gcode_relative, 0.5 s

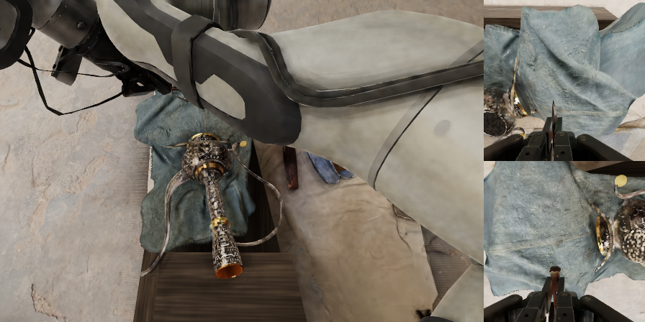R 541 -72 383, 0 21 -98, -100 1 0, 10. L 542 -25 375, 0 -50 -87, 100 1 -1, 7. Camera 165 -211 872, 39 4 -92, 1 -100 -4

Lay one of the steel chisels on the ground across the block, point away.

T1 G91 G1 X-0.1 Y1.1 Z-0.9 A0.0 B0.0 C0.0 S23.5
T2 G91 G1 X0.1 Y0.0 Z-0.2 A0.1 B0.1 C0.0 S0.0
